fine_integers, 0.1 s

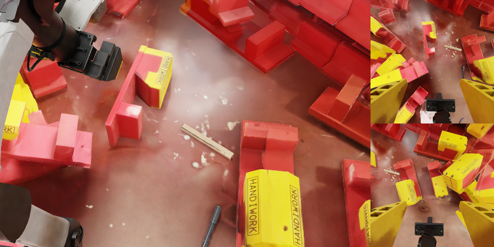R 276 -297 418, 46 3 -89, 1 -100 -2, 94. L 271 310 424, 46 2 -89, 1 -100 -2, 94. Camera -127 -43 934, 54 22 -81, 38 -93 0
27558,-29697,41780,-30264,-38,-7402,9400,27068,30981,42357,-30343,-121,-7422,9400

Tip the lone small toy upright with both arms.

27741,-29083,41452,-29975,-469,-7543,8920,27822,31226,41301,-30334,-227,-7395,8904
